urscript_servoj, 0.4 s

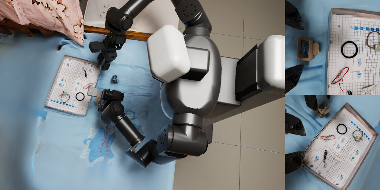R joints -60 -61 74 -116 -91 46 -26, 457 -153 176, 44 31 -84, 58 -82 0, 36. L joints -18 15 -38 -98 77 49 69, 438 32 63, 48 -3 -88, -6 -100 0, 80. Camera 137 279 1263, 4 -26 -96, -99 -16 0
servoj([-1.0552, -1.0581, 1.2957, -2.0236, -1.5912, 0.8046, -0.4595]) # right
rq_move(156) # right
servoj([-0.3226, 0.2611, -0.6718, -1.7064, 1.3420, 0.8600, 1.2013]) # left
rq_move(35) # left

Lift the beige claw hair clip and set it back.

rq_move(157) # right
servoj([-0.3543, 0.2713, -0.7100, -1.6640, 1.3507, 0.8216, 1.1765]) # left
rq_move(180) # left
